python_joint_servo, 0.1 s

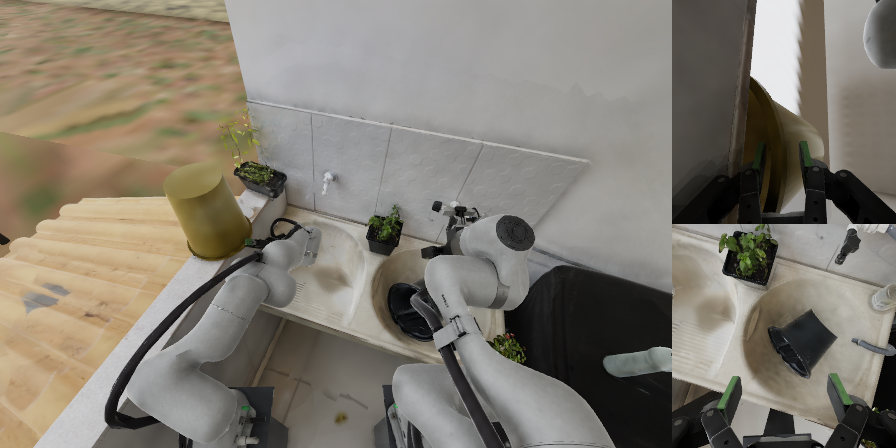R joints -4 -64 -8 -161 -4 125 -5, 342 -366 398, 46 0 -89, -1 -100 0, 91. L joints -23 80 3 -63 85 27 105, 531 304 228, -37 60 71, -36 -80 49, 39. Camera -117 -41 1072, 66 -1 -75, -1 -100 0
right.servo_j([-0.065, -1.109, -0.140, -2.813, -0.065, 2.188, -0.088])
right.gripper.move(0.091)
left.servo_j([-0.408, 1.393, 0.057, -1.100, 1.484, 0.470, 1.836])
left.gripper.move(0.039)

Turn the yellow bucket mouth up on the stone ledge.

left.servo_j([-0.396, 1.327, 0.031, -1.200, 1.445, 0.474, 1.765])
left.gripper.move(0.016)
